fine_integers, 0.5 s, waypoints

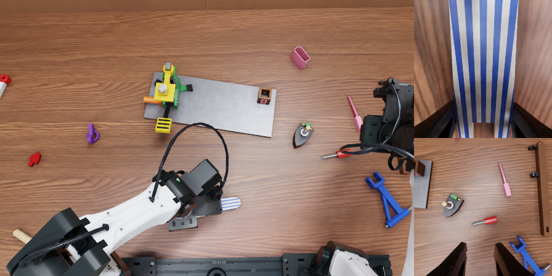R 272 -316 231, 46 -4 -89, -8 -100 0, 27. L 144 87 16, 1 0 -100, -99 -13 -1, 47. Camera 27 32 912, 33 -1 -95, -2 -100 0
27212,-31612,23148,30346,-1254,7331,2744,14412,8720,1580,-23483,20698,-96,4742

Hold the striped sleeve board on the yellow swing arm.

26292,-28060,22658,30289,2356,9038,5824,16139,7956,6265,-22934,21245,-455,384
